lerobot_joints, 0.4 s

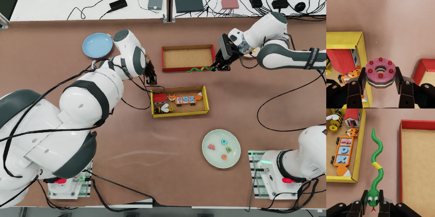R joints 122 -69 -99 -125 -58 132 -42, 500 -238 132, -7 50 -87, 100 9 -2, 23. L joints 88 -39 -123 -116 -68 131 -89, 452 88 99, -1 -29 -96, 100 5 -2, 47. Camera -12 26 938, 33 2 -94, -1 -100 -2
{"right_j1.pos": 122.4, "right_j2.pos": -69.2, "right_j3.pos": -98.9, "right_j4.pos": -125.4, "right_j5.pos": -57.8, "right_j6.pos": 132.1, "right_j7.pos": -41.8, "right_grip.pos": 26, "left_j1.pos": 87.5, "left_j2.pos": -39.5, "left_j3.pos": -123.2, "left_j4.pos": -115.7, "left_j5.pos": -68.0, "left_j6.pos": 130.9, "left_j7.pos": -89.5, "left_grip.pos": 53}

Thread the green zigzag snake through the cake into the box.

{"right_j1.pos": 140.9, "right_j2.pos": -68.0, "right_j3.pos": -106.0, "right_j4.pos": -116.8, "right_j5.pos": -61.1, "right_j6.pos": 137.5, "right_j7.pos": -33.7, "right_grip.pos": 0, "left_j1.pos": 89.8, "left_j2.pos": -46.0, "left_j3.pos": -125.0, "left_j4.pos": -108.3, "left_j5.pos": -69.6, "left_j6.pos": 130.6, "left_j7.pos": -93.9, "left_grip.pos": 9}
